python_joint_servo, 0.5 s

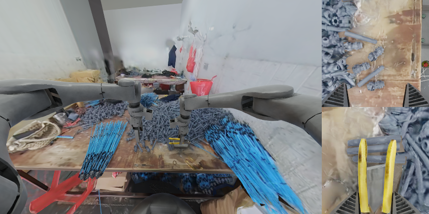R joints 39 -30 -110 -90 27 -52 57, 528 -119 58, -1 0 -100, 100 5 -1, 48. L joints -41 52 96 -118 -9 66 -78, 473 177 170, 0 0 -100, -100 0 0, 89. Base. Camera 42 28 662, 85 2 -52, 2 -100 1
right.servo_j([0.686, -0.532, -1.914, -1.570, 0.474, -0.905, 0.986])
right.gripper.move(0.048)
left.servo_j([-0.708, 0.899, 1.670, -2.060, -0.149, 1.150, -1.365])
left.gripper.move(0.089)
base.move(0.000, 0.000, 0.000)

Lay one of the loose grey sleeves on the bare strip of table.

right.servo_j([0.686, -0.529, -1.917, -1.570, 0.469, -0.910, 0.981])
right.gripper.move(0.063)
left.gripper.move(0.090)
